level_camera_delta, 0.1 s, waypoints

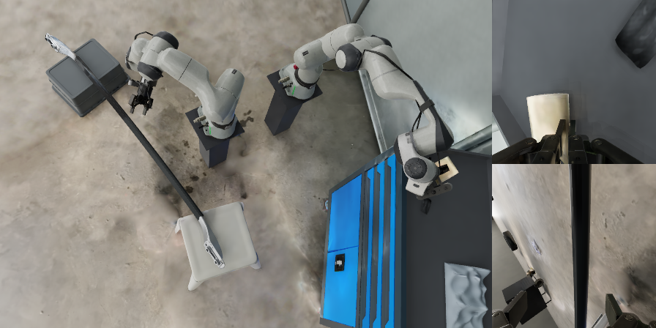R -413 1939 886, -31 51 -80, 59 77 27, 88. L 899 1328 398, 65 74 16, -71 67 -21, 7. Camera 2312, 10 95 30, 99 -10 0

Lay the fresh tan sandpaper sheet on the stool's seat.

R500499500500501500499 L498502504500500500501
